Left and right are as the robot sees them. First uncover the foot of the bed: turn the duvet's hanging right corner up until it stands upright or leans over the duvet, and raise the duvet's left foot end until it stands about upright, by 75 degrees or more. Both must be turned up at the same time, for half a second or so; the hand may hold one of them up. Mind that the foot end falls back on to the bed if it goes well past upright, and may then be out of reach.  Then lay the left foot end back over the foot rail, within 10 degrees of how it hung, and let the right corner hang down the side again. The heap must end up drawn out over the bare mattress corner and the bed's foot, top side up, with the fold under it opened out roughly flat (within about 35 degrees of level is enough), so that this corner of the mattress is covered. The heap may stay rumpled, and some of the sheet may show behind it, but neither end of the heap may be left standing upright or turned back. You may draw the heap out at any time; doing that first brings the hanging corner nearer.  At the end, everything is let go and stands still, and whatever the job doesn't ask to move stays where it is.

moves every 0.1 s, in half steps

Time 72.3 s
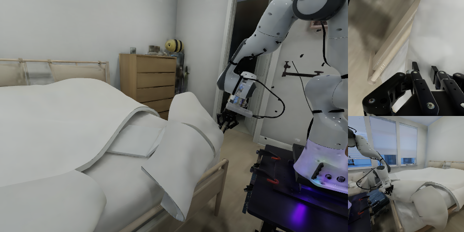C518 R575597474470595501405470512023e609447400

R503532535510506514490
R503532535509506511490
R500522536508506509490
R498520537508506507490
R493516538508506507490
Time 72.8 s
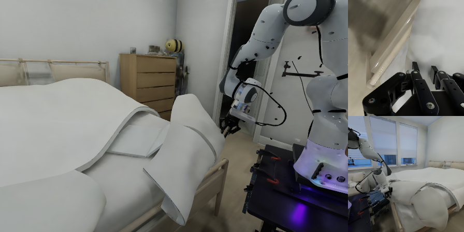C518 R578603473465594502407465512023e604451402

R492516537508506507490
R492510537506506506490
R491510539506506506490
R491510539506506506490
R491512539508506507490
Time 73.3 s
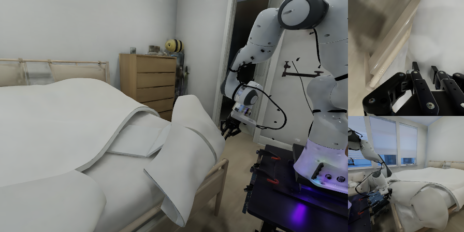C518 R579606473463593502408463512022e601453403

R489512539508506507490
R489508539507506504490
R487502538507506504490
R485498539507506504490
R485496539507506504490
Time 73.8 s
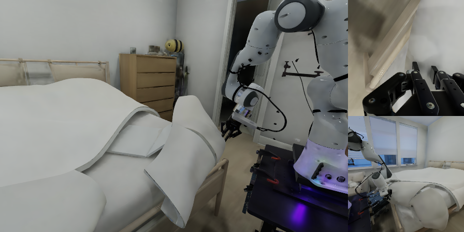C518 R579608473462592503408462512022e600454404

R485496539508506503490
R485496539508506503490
R485496539508506503490
R485494539508506503490
R485494539508506503490
R485494539508506503490
R485494539508506503490
R485494539508506503490
R485494539508506503490
R500500500500500500490
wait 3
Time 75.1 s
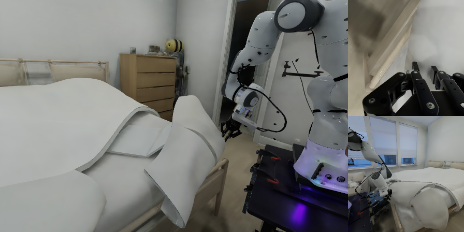C518 R579608473461592503409461512022e600454404

R500500500500500500514
R500500500500500500513
R500500500500500500513
R504496512
R502494518
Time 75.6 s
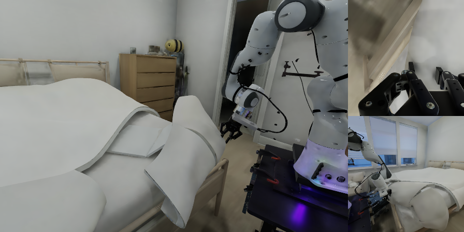C518 R579609470461592501409461512036e600454404

R504494520
R506494521
R506494521
R506494521
R506496519
R505498510
